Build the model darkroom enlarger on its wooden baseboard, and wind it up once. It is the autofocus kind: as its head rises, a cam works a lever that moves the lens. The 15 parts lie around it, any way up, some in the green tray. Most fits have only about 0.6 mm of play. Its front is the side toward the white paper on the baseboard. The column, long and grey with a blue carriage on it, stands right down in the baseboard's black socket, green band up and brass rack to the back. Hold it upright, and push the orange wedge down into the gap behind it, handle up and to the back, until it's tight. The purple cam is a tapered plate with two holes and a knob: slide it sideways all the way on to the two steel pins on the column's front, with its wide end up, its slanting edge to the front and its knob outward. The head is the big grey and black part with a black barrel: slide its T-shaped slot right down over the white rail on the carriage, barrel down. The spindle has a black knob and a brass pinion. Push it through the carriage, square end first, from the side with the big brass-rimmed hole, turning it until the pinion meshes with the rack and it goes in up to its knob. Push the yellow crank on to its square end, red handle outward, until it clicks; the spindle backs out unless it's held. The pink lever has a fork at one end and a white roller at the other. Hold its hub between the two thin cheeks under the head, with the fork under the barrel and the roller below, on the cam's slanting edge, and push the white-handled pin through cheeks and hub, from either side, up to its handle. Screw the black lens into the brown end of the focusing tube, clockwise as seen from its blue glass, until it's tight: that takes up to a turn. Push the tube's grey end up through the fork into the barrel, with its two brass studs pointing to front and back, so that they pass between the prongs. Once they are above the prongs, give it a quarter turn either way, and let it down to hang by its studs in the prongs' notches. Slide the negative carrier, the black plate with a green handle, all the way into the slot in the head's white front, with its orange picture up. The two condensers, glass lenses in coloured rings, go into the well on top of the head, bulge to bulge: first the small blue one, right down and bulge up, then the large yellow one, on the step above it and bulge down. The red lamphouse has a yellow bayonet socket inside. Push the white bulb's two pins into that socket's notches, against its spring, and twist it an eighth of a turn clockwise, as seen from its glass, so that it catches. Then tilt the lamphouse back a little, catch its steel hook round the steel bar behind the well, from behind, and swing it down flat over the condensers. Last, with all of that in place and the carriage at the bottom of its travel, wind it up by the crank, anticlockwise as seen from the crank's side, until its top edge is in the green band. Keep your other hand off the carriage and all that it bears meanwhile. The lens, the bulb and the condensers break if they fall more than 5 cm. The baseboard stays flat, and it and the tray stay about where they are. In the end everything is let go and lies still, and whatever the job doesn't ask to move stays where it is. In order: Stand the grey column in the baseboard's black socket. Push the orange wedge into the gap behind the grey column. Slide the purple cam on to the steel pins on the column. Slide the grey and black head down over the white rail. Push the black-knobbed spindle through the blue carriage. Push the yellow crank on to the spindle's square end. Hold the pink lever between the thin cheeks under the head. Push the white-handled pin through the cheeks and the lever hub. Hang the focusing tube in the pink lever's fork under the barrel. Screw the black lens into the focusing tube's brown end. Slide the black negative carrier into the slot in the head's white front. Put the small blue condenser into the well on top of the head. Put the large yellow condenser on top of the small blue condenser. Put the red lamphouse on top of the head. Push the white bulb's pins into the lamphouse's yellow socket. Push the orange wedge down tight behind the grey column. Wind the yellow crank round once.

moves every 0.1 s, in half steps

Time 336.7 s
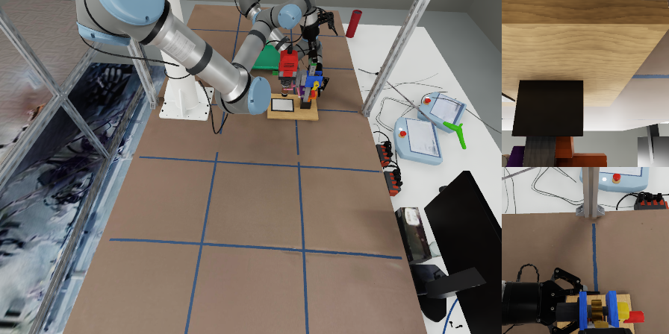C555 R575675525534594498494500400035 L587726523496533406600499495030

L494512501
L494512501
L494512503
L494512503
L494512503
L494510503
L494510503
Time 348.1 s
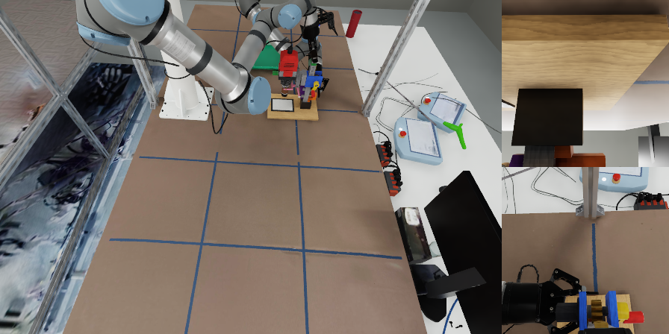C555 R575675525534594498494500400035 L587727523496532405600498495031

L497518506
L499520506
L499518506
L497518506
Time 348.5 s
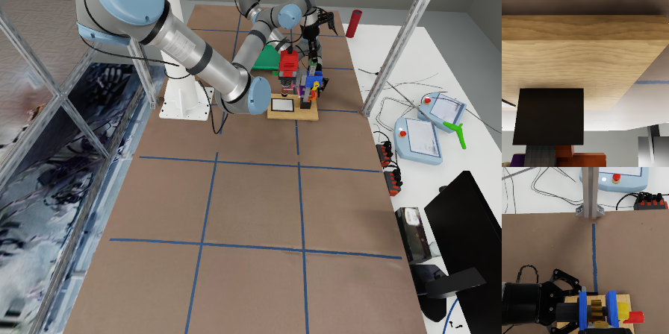C555 R575675525534594498494500400035 L587727524496532405600498495030

L499520506
L499520506
L497518506
L497518506
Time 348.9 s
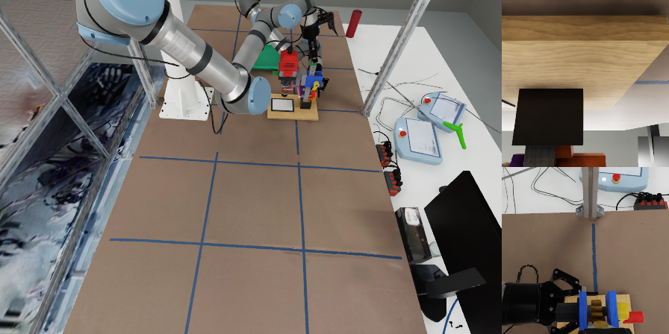C555 R575675525534594498494500400035 L587727523496532405600498495031

L497518506
L497518506
L499520506
L500520504
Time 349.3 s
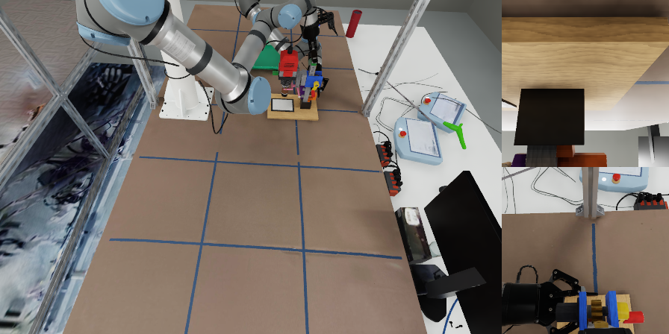C555 R575675525534594498494500400035 L587727524496532405600498495031

L498520504
L497518506
L497518506
L497520506
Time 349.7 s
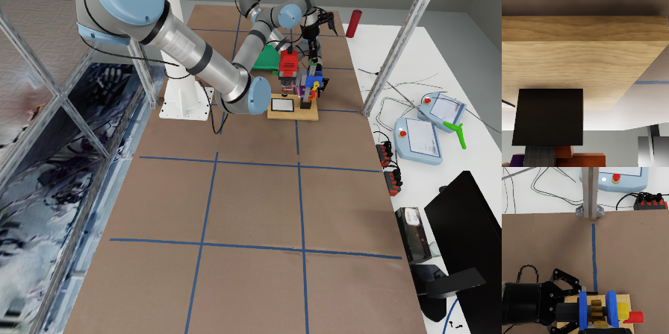C555 R575675525534594498494500400035 L587727523496532405600498495031

L497518506
L497518506
L499520506
L498520504
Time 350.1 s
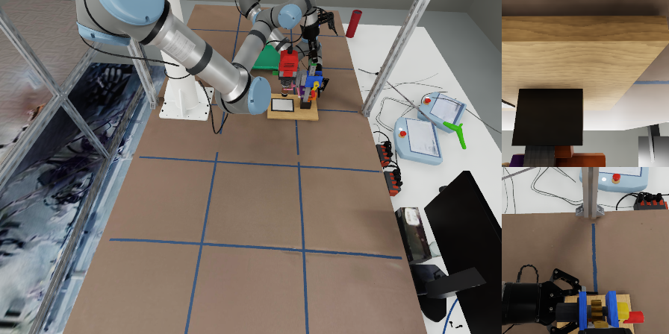C555 R575675525534594498494500400035 L587727523496532405600498495031

L497518506
L497518506
L497518506
L497518506
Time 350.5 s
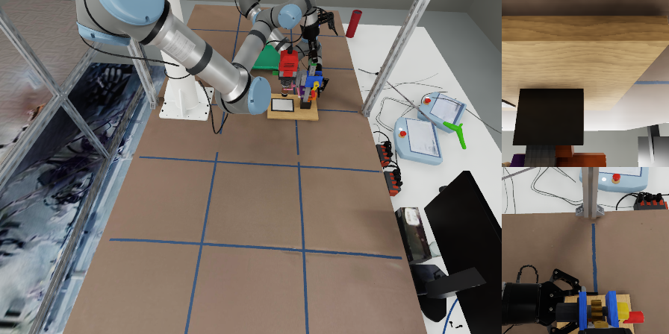C555 R575675525534594498494500400035 L587727524496532405600498495030

L497520506
L499518506
L497518506
L497518506
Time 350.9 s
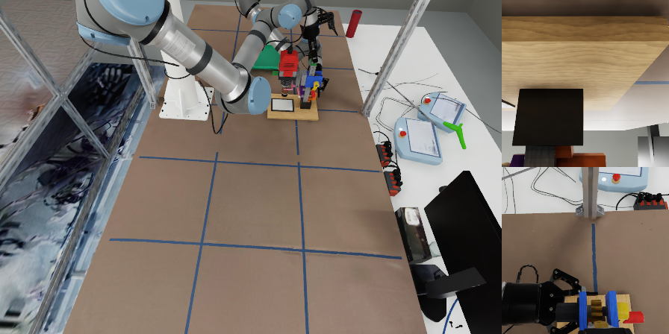C555 R575675525534594498494500400035 L587727523496532405600498495031

L497518506
L497518506
L497518506
L497518506
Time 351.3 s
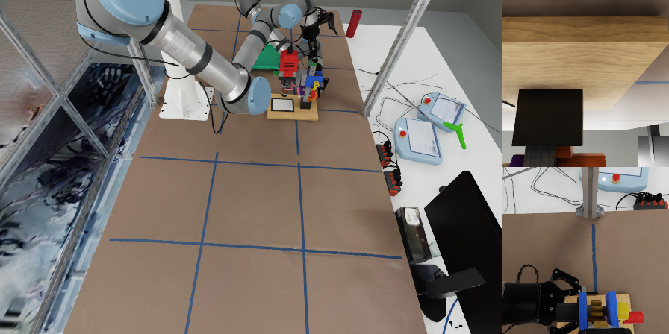C555 R575675525534594498494500400035 L587727523496532405600498495031

L497518506
L497518506
L498520504
L498518504
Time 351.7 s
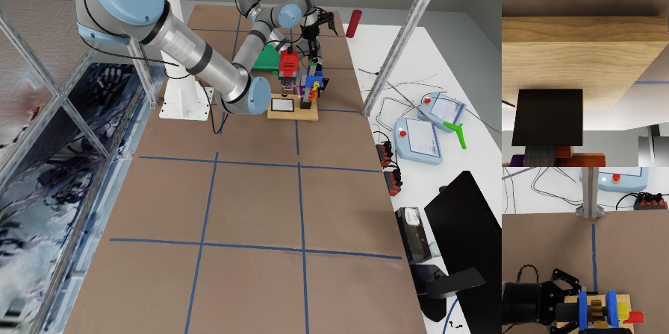C555 R575675525534594498494500400035 L587727523496532405600498495031

L497518506
L497518506
L497518506
L497518506
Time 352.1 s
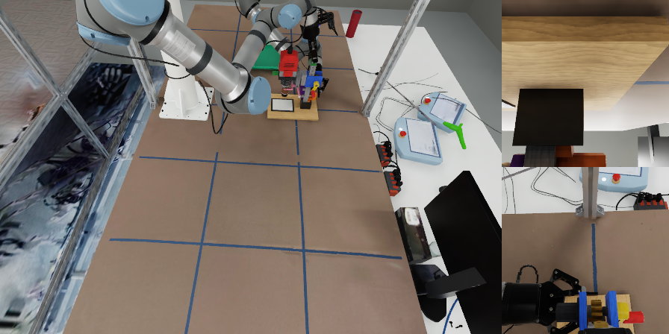C555 R575675525534594498494500400035 L587727523496532405600498495030

L497518506
L497518506
L497518506
L497518506
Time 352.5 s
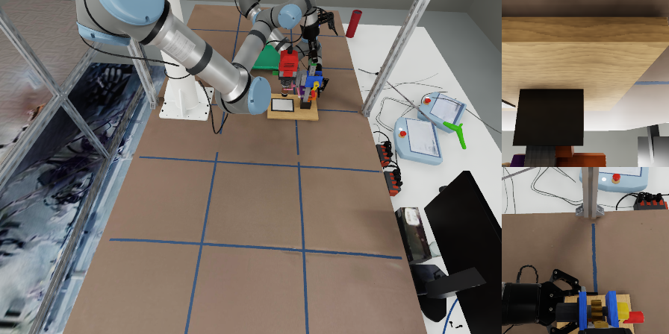C555 R575675525534594498494500400035 L587727524496532405600498495030

L497518506
L497518506
L497518506
L498520504
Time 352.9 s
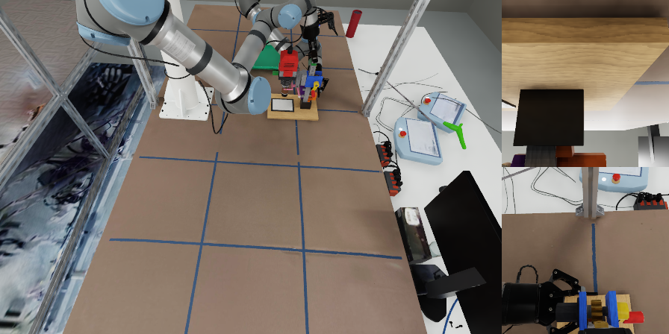C555 R575675525534594498494500400035 L587727524496532405600498495031

L498518504
L497518506
L497518506
L497518506
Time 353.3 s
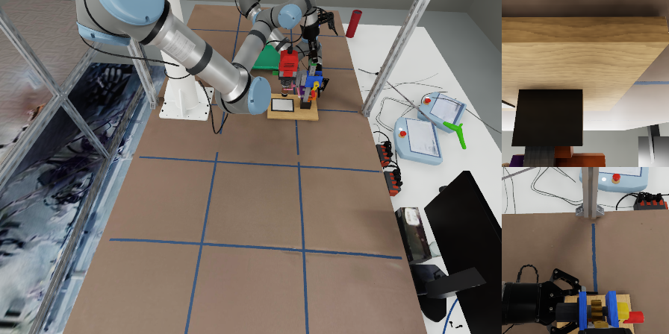C555 R575675525534594498494500400035 L587727523496532405600498495030

L497518506
L497518506
R500498500502498502517 L496518504
R500498500502498502517 L497518506
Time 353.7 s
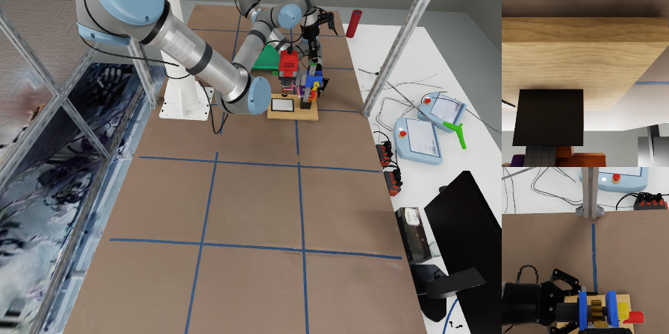C555 R575675525534594498494500400035 L587727524496532405600498495030

R500498500502498502517 L497518506
R500498500500500500517 L497518506
R500498500500500500517 L497518506
L497518506
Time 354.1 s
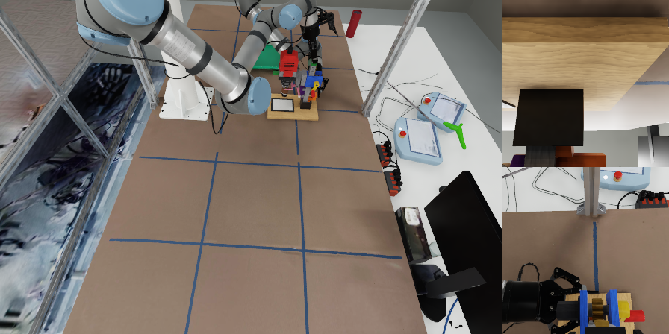C555 R575675525533594498495500400052 L587727524496532405600498495030

L497518506
L497518506
L497518506
L497518506
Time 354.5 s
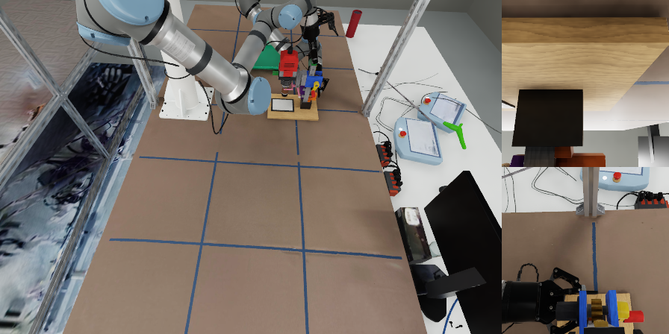C555 R575675525534594498494500400052 L587727523496532405600498495031

L497518506
L497518506
L497518506
R498494502 L497516506
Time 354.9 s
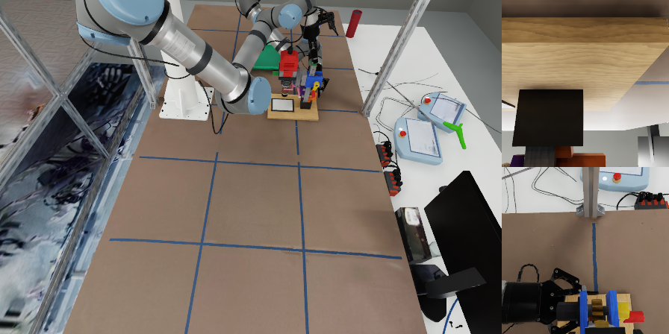C555 R575675525534594498494500400052 L587727523496532405600498495030

R496490502 L496514504
R490474501 L498508502
R486462502 L498504500
R500500500 L500500500500500500500
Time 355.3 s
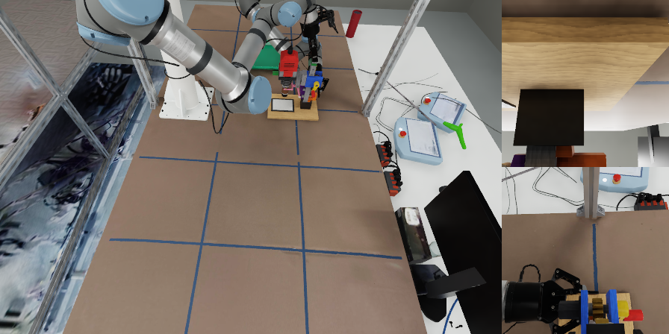C555 R574672525534594498494500400052 L587727523496532405600498495030

R500500500 L500500500
R502508500
R502508500
R500506498
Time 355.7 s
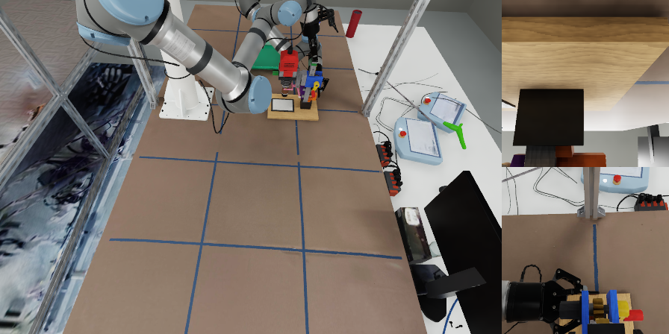C555 R575672526534594498494500400052 L587727523496532405600498495030

R500506498
R500506498
R500506498
R500506498
R500506498
R500504498
R500504498
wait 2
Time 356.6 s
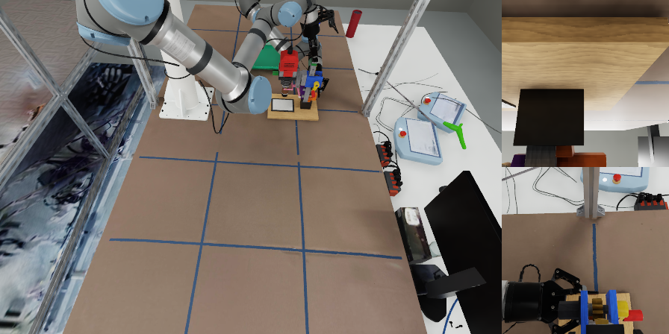C555 R575673525534594498494500400052 L587727523496532405600498495030

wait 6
R498494502 L498496502
R496490500 L496492502
R490478501 L498488514
R486466502 L499484526
R482456502 L503480544
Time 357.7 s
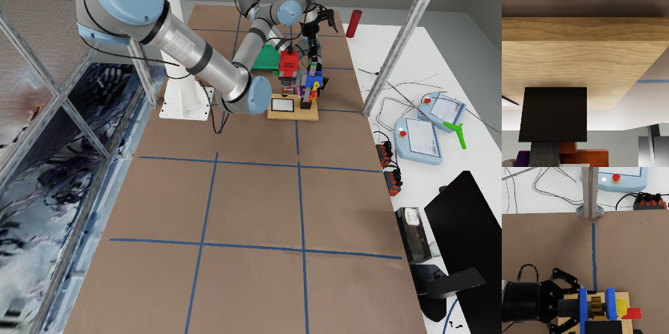C555 R574671525533594498494500400052 L587726525496532405600498495030

R480448502 L504476560
R484452502500502498500 L505474568
R486458502 L504472572
R492470501 L505476562
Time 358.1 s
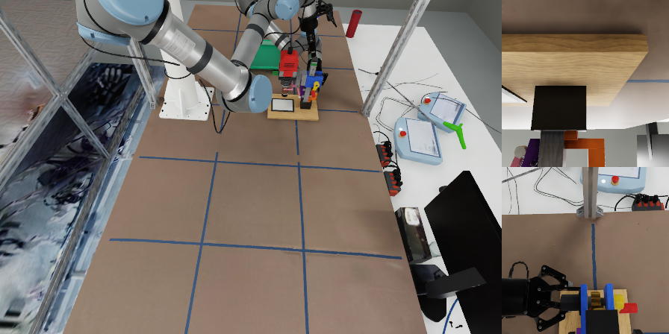C555 R571667525534594498494500400052 L587724532496532405600498495030

R496478500 L504480552
R500486500 L502486536
R500490500 L502490522
R502492500 L501494512
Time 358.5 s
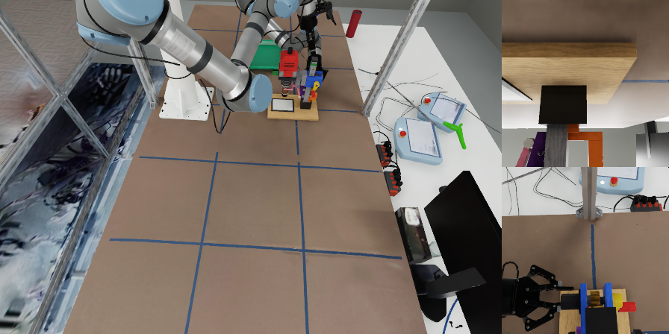C555 R571665525534594497494500400052 L587722537496532405600498495030

R502492500 L503496506
R502492500 L502496504
R502494500
hold
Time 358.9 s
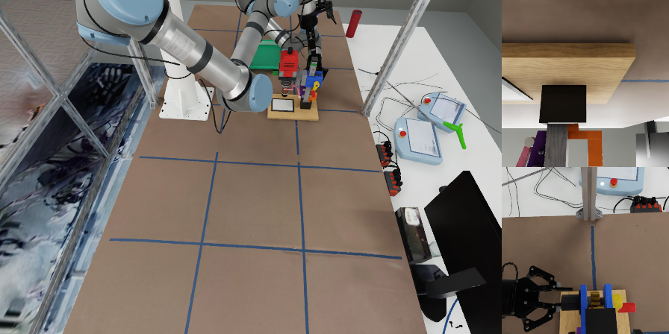C555 R571664525534594498493500400052 L587722538496532405600498495030

hold
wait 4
R498504496504504498500 L502494504499504494500
R495504490510508497500 L505486508497506490500
R488510479523518491495 L510464521493518475505
